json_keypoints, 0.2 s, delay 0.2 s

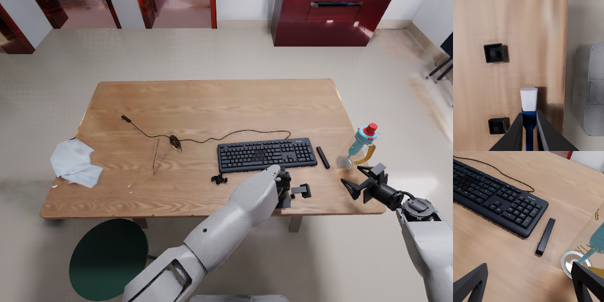R 531 -391 131, 80 43 -42, 53 -83 16, 77. L 470 -145 33, 2 -25 -97, -100 0 -2, 13. Base. Head 0 56. Camera 158 60 842, 56 0 -83, -1 -100 0
{"right": {"points": [434.9, -442.8, 181.0, 505.3, -350.6, 123.5, 556.9, -431.8, 138.9]}, "left": {"points": [467.5, -114.9, 149.0, 453.4, -144.9, 32.5, 486.0, -144.9, 33.1]}, "base": [0.0, 0.0, 0.000], "head": [0.000, 0.971]}

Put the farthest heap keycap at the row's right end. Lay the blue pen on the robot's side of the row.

{"right": {"points": [427.6, -488.7, 151.7, 522.2, -400.8, 124.8, 555.6, -505.2, 124.3]}, "left": {"points": [462.9, -117.2, 136.1, 453.8, -147.1, 19.8, 473.8, -147.1, 20.0]}, "base": [0.0, 0.0, -0.001]}
